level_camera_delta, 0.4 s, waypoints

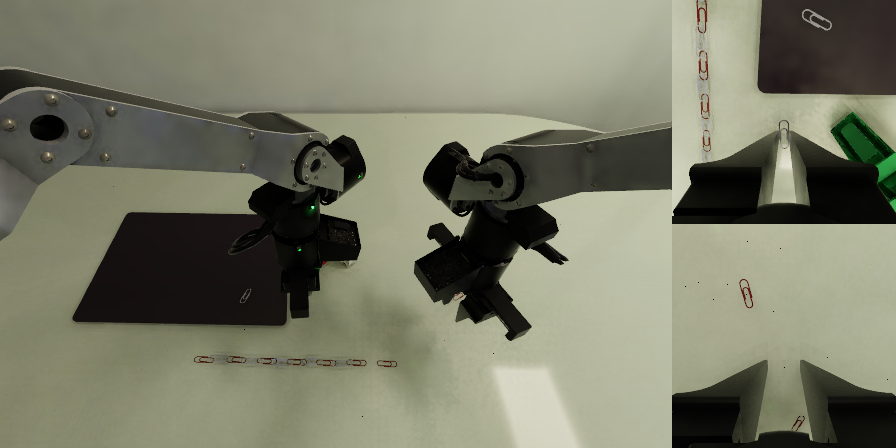R 170 414 235, 0 100 0, 37 0 -93, 28. L -46 417 265, -1 100 0, -9 0 100, 9. Camera 469, 1 72 69, 100 -1 0

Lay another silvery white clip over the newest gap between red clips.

R551508531499483501501 L563504448500509498493
